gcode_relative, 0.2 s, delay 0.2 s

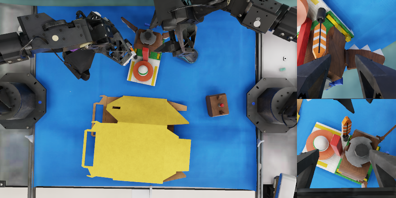R 187 -27 200, -13 62 -77, 98 21 0, 64. L 190 83 156, 24 -22 -94, 72 69 2, 29. Camera 3 -3 722, 2 0 -100, 2 -100 0

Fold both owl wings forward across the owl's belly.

T1 G91 G1 X4.0 Y-20.9 Z-18.3 A2.1 B0.5 C0.6 S29.3
T2 G91 G1 X4.1 Y2.3 Z-2.6 A-3.4 B-3.2 C2.9 S29.0
